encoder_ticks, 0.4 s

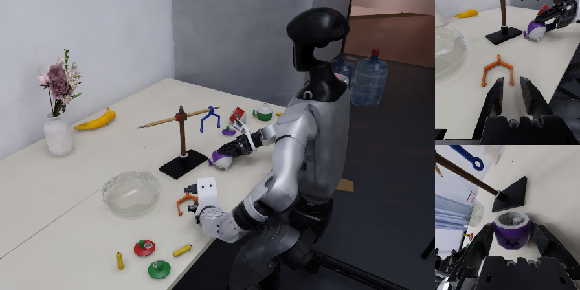R joints -14 -32 47 -17 82 -1 -26, 279 -1 41, 73 53 -42, 8 -68 -73, 60. L joints 21 72 -24 14 -55 -39 -40, 195 238 44, 64 -64 -42, -71 -70 -2, 27. Camera -264 889 718, 46 -72 -52, -84 -54 0
1894,1688,2581,1857,2985,2037,1757,60,2285,2869,1779,2205,1417,1605,1589,27

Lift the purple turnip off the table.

1883,1627,2560,1758,3013,2066,1730,45,2285,2869,1779,2205,1417,1605,1589,28
